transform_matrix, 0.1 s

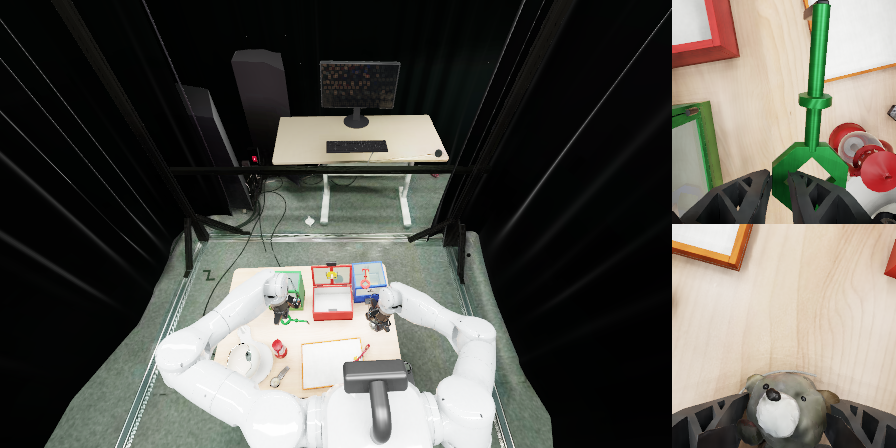R 392 -103 20, -8 25 -97, 95 31 0, 43. L 382 268 189, -2 -6 -100, -99 17 1, 9. Camera -57 72 1274, 64 -1 -77, -3 -100 -1
right matrix: -0.296 0.952 -0.078 0.392 0.919 0.306 0.246 -0.103 0.258 0.001 -0.966 0.020; gripper: 0.043
left matrix: -0.168 -0.986 -0.020 0.382 -0.984 0.168 -0.063 0.268 0.065 0.009 -0.998 0.189; gripper: 0.009

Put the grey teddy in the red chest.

right matrix: -0.303 0.949 -0.083 0.391 0.917 0.314 0.245 -0.107 0.259 -0.002 -0.966 0.039; gripper: 0.000
left matrix: -0.169 -0.985 -0.017 0.382 -0.983 0.170 -0.063 0.268 0.065 0.006 -0.998 0.189; gripper: 0.000
